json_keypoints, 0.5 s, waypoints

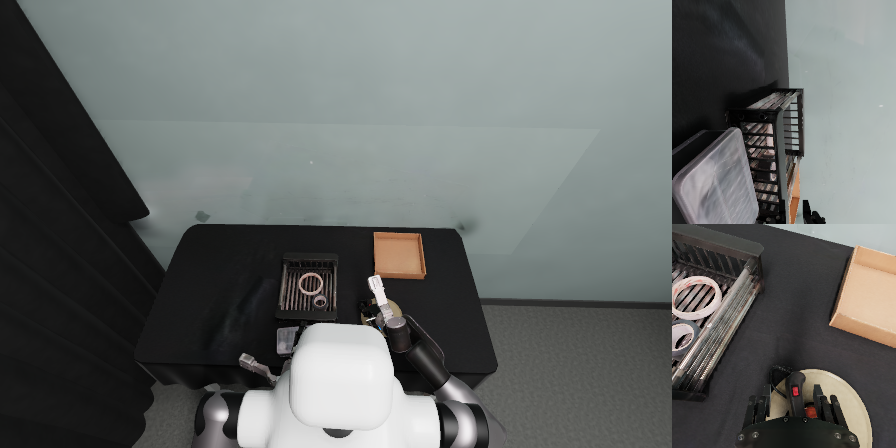R 443 -100 83, 70 25 -67, 34 -94 1, 48. L 328 126 120, 96 -6 -28, 28 -2 96, 21. Camera -125 4 1234, 63 2 -78, 4 -100 1
{"right": {"points": [358.9, -130.1, 162.9, 431.4, -68.5, 82.3, 454.7, -132.1, 83.2]}, "left": {"points": [213.1, 133.1, 153.1, 333.8, 125.4, 139.4, 322.4, 126.2, 100.1]}}

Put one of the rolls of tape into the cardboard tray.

{"right": {"points": [386.1, -64.1, 222.7, 450.4, -5.3, 136.8, 472.5, -47.4, 137.8]}, "left": {"points": [213.2, 133.1, 153.0, 333.9, 125.4, 139.2, 322.6, 126.3, 100.1]}}
